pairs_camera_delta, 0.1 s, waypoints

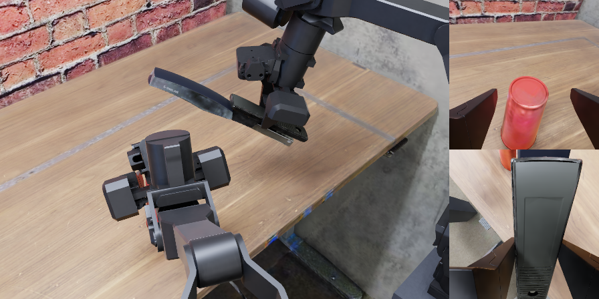R 69 -57 846, -31 72 62, -6 -66 75, 33. L -102 32 818, -23 -28 93, 94 -30 15, 69. Camera 724, 0 -76 -65

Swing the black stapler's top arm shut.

R: position x=+0 y=+0 z=+0 rotation rx=+0.2 ry=-0.4 rz=-0.5 grip=-33 | L: position x=+0 y=-4 z=-10 rotation rx=+2.5 ry=+2.1 rz=-5.3 grip=-7
